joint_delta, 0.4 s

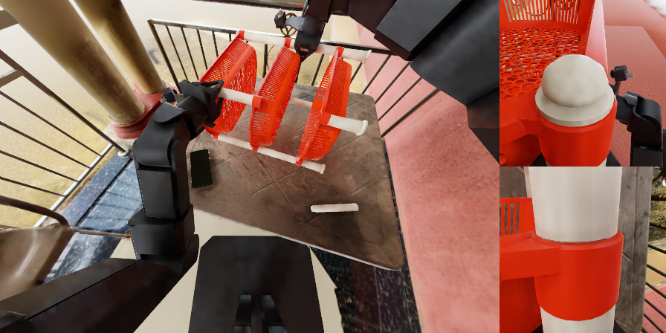R joints -86 15 75 -39 -51 44 70, 789 -151 261, 38 -5 -92, 86 -34 37, 21. L joints 16 -1 -4 123 92 51 -24, 586 102 276, 87 -49 -3, 3 -2 100, 23. Torso joints 114. Base. Camera 216 24 511, 50 1 -87, 0 -100 -1

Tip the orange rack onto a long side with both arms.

R500500500500500500500479 L500500500500500500500477 B519506508
